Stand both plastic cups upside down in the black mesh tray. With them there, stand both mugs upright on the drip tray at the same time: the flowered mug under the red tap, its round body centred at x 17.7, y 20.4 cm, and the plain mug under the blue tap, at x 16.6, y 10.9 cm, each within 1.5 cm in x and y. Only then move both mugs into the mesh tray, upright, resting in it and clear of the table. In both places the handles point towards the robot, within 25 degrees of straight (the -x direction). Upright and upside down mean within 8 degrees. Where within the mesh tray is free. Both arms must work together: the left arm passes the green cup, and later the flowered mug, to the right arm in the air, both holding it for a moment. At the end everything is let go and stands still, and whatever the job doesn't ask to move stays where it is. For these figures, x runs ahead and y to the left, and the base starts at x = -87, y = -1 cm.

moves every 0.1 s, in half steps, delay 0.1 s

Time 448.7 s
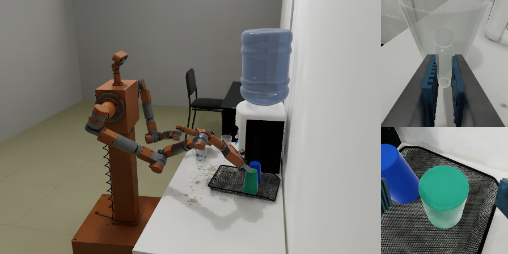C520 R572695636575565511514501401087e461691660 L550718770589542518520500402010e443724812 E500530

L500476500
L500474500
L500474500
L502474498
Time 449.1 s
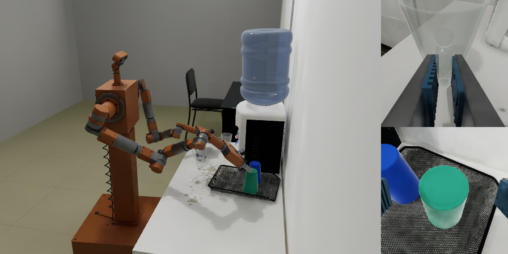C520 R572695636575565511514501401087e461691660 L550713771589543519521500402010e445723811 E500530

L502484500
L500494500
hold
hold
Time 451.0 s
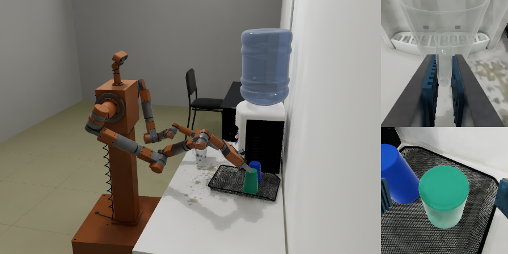C520 R572695636575565511514501401087e461691660 L545709725589543483481501402010e444717795 E500530

L522500483
L520500483
L520498483
L522498483
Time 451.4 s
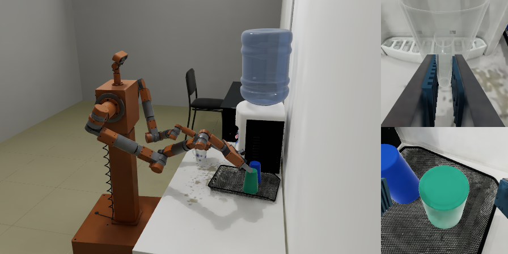C520 R572695636575565511514501401087e461691660 L549709722589543483481501402010e447714793 E500530

L520500483
L511500491e521490504
L511500493e523490505
L515496490
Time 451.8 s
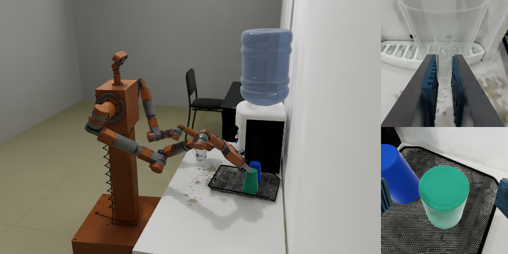C520 R572695636575565511514501401087e461691660 L553709720589543483481500402010e450712791 E500530

L515498488
L513500488
L511500493
L511500493
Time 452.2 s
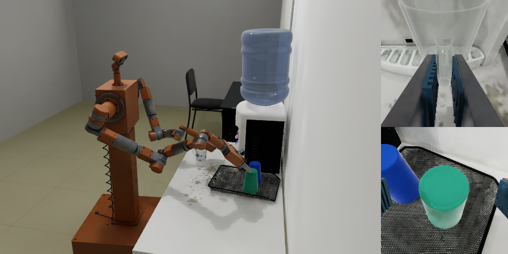C520 R572695636575565511514501401087e461691660 L556709717589543483481501402010e453710791 E500530

L509500493e519490504
L505498495e519492508
L505496495
L507502495
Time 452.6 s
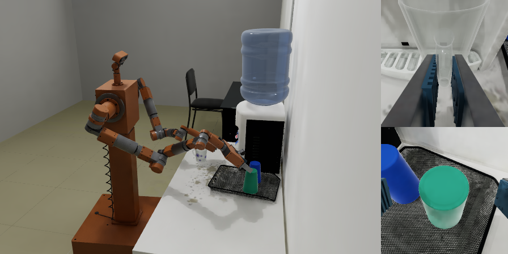C520 R572695636575565511514501401087e461691660 L557709716589543483481500402010e455708790 E500530

L507502495
L505500495
L505500495
L507500495
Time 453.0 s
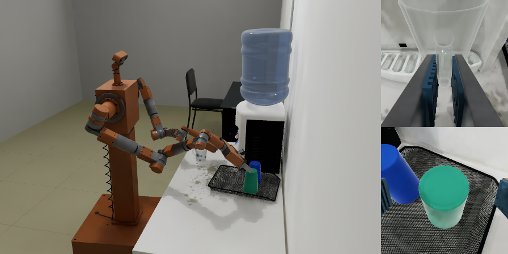C520 R572695636575565511514501401087e461691660 L559709715589543483481501402010e456707790 E500530

L506504497
L504506498
L502506498e509496507
L500506500e509498507
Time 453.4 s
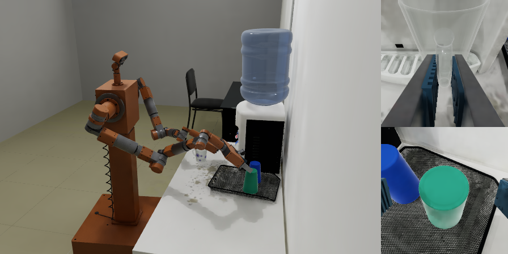C520 R572695636575565511514501401087e461691660 L560710714589543483482500402010e457706790 E500530

L502506500
L500508500
L500506500
hold
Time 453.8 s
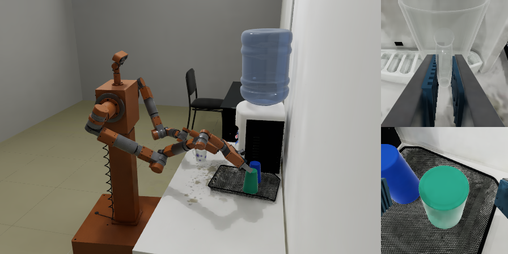C520 R572695636575565511514501401087e461691660 L560711714589543483481500402010e457706790 E500530

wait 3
L500500500500500500537
L500500500500500500537
L500500500500500500529
L500500500500500500517
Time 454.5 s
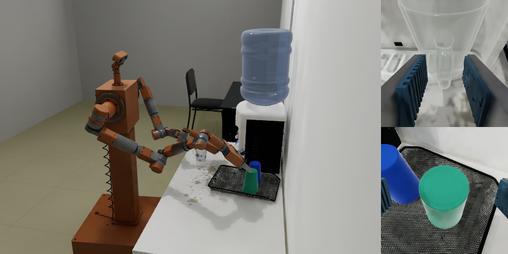C520 R572695636575565511514501401087e461691660 L560711714589543483481500402041e457706790 E500530

hold
hold
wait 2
L490494501
L480486504
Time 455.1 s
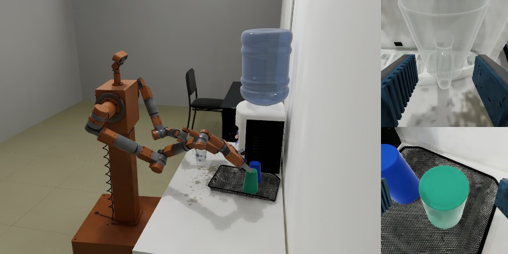C520 R572695636575565511514501401087e461691660 L559710714589542483481500402046e457707791 E500530

L478484505
L478488503
L478486503
L478486503
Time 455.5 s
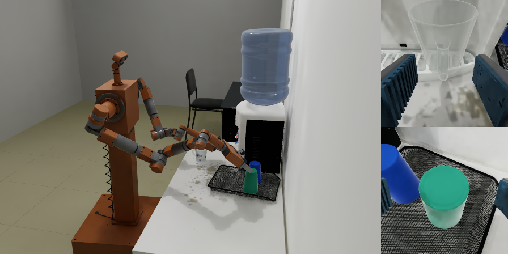C520 R572695636575565511514501401087e461691660 L555706715589542483481500402046e455708791 E500530

L478488503
L478486505
L478486505
L488494501
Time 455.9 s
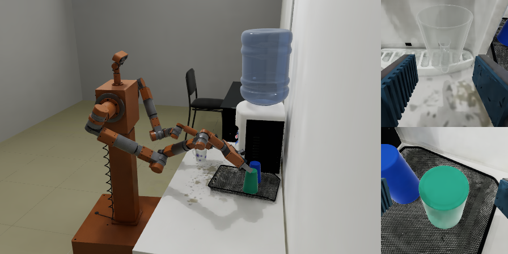C520 R572695636575565511514501401087e461691660 L550703716589542483481500402046e454709791 E500530

hold
hold
hold
L496498502e496504500
L485494508498504500500e487512506
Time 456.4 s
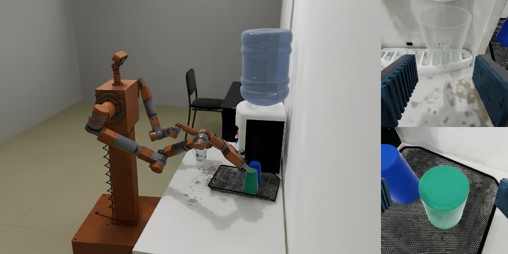C520 R572695636575565511514501401087e461691660 L549703716589542483481500402046e452710791 E500530

L472488518498508500500e478524515
L459482529500512500500e466532520
L450478540500514500500e457538525
L446474551498514498500e451540528
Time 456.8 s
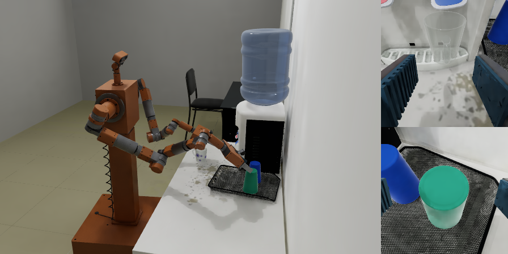C520 R572695636575565511514501401087e461691660 L541698722587541475472500404046e446716795 E500530

L443472561498514496500e446540533
L442474572498514496500e442538533
L445474575498512496500e441534531
L450476573498510496500e447528529
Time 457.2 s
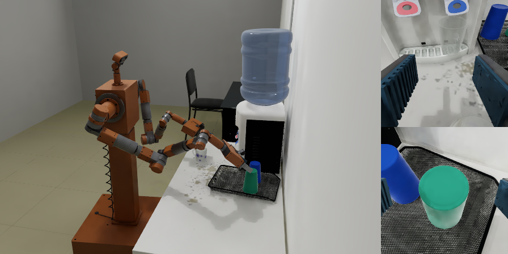C520 R572695636575565511514501401087e461691660 L528691736586538465462500407046e435723801 E500530

L460480565497508494500e453524526
L470488552498506496500e462518521
L482496532e479510511
L493498511e492504503
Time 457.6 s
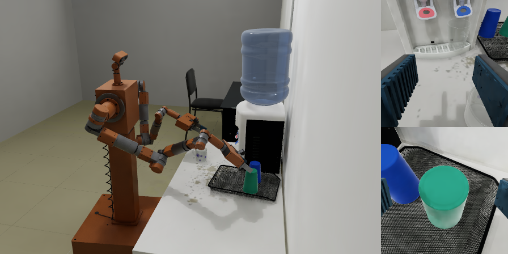C520 R572695636575565511514501401087e461691660 L522687748585535460458499409046e427727805 E500530

hold
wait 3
L494514499e483506508
L475548493500498498500e440518519
L447584482500496498500e389528532
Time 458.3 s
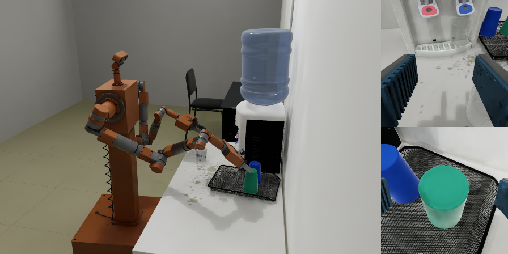C520 R572695636575565511514501401087e461691660 L520691748586534462460499408046e419729807 E500530

L417604468502500500500e359522537
L396600458502506500500e354512540
L396580456500508500500e371500536
L426552469498506500500e416496522
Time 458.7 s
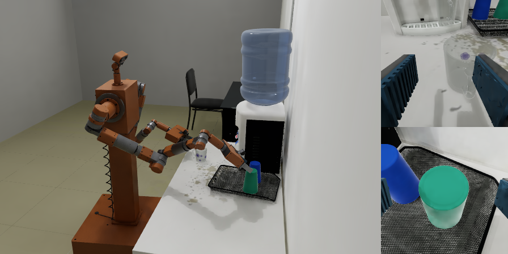C520 R572695636575565511514501401087e461691660 L501711740586532460458500409046e396732814 E500530

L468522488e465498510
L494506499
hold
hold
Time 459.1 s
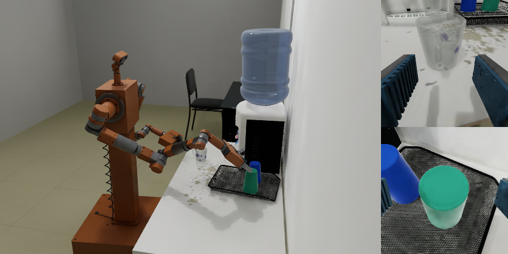C520 R572695636575565511514501401087e461691660 L496713737585532458455500411046e388732816 E500530

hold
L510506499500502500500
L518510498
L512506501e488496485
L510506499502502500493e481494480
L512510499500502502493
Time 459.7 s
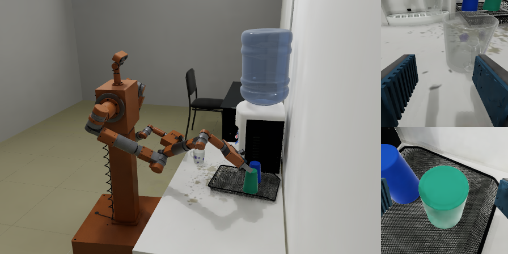C520 R572695636575565511514501401087e461691660 L499715737584532457454500411043e388732816 E500530

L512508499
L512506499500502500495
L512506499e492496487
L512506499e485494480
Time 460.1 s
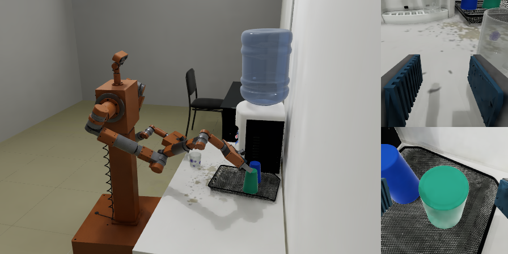C520 R572695636575565511514501401087e461691660 L502716737584532456453500412037e389732814 E500530

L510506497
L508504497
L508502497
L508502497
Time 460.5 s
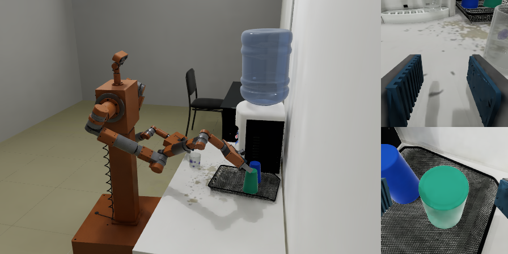C520 R572695636575565511514501401087e461691660 L503717736583533456453500412037e388731812 E500530

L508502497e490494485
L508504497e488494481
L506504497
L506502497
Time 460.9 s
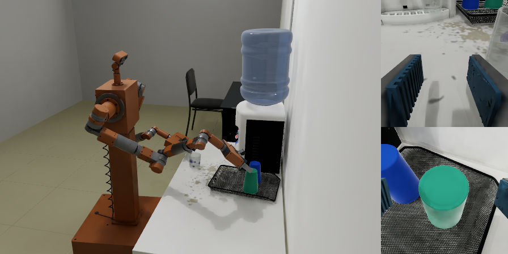C520 R572695636575565511514501401088e461691660 L505718736584532456453500412037e388730810 E500530

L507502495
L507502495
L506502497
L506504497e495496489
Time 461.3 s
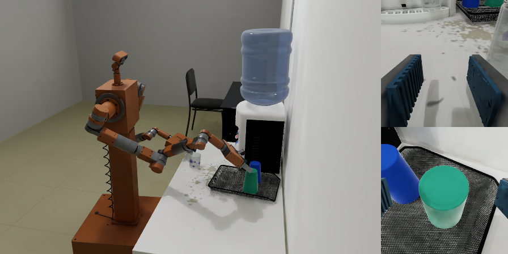C520 R572695636575565511514501401088e461691660 L506718735584533456453500412037e388730809 E500530

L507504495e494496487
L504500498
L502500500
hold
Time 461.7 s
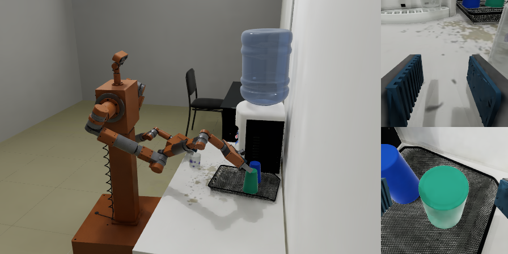C520 R572695636575565511514501401088e461691660 L507719734584532456453500412037e390731810 E500530

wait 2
L510502513e514506516
L538504550e548518547
L574496596500494502500e589524582
L603472633500490500500e624520610
L619438653499490494500e643504628
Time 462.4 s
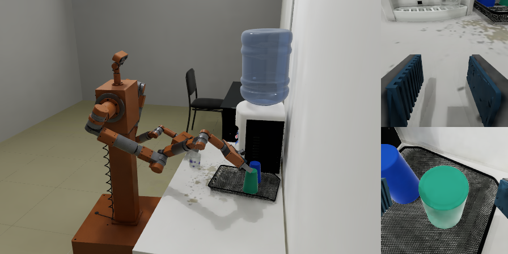C520 R572695636575565511514501401088e461691660 L521718752584534458456498410037e405733824 E500530

L618408657499490492500e647484629
L600390641501490490500e635468618
L572394610501492490500e606462596
L540428568499496492500e562472559
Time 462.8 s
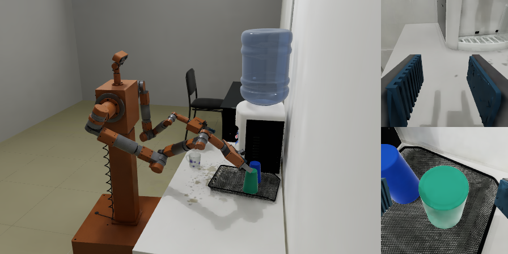C520 R572695636575565511514501401088e461691660 L543697783589529465463500407037e430730846 E500530

L515470526e521488524
L503496506
hold
hold
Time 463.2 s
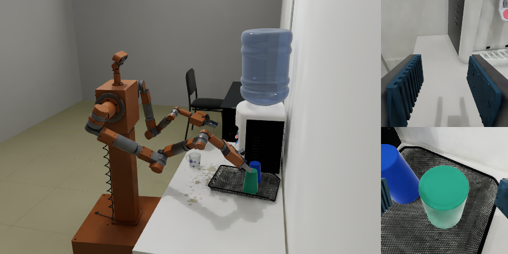C520 R572695636575565511514501401088e461692661 L545693786590526465463500407037e436727851 E500530

hold
R497502504498502500500e497504504
R483508512493502505500e493510511
R469510524487504510500e490514517
R454512534482508514500e483520524
R439510544476510515500e480524531
